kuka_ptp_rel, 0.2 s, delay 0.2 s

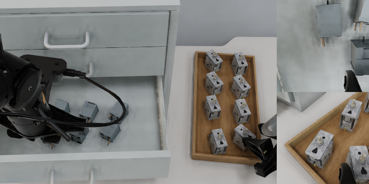R joints -13 125 -49 -64 -44 20, 422 -239 59, 62 53 -58, 64 -77 -2, 41. L joints -31 112 -76 6 50 -19, 375 143 146, 21 -2 -98, -16 -99 -1, 32. Camera -1 -3 765, 60 -1 -80, -1 -100 1

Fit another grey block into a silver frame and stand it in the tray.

R: PTP_REL {A1 0.33, A2 1.14, A3 -0.62, A4 0.82, A5 -0.15, A6 -0.71}
R: GRIP(41.8)
L: PTP_REL {A1 0.03, A2 0.61, A3 0.30, A4 0.00, A5 -0.65, A6 -0.10}
L: GRIP(32.8)
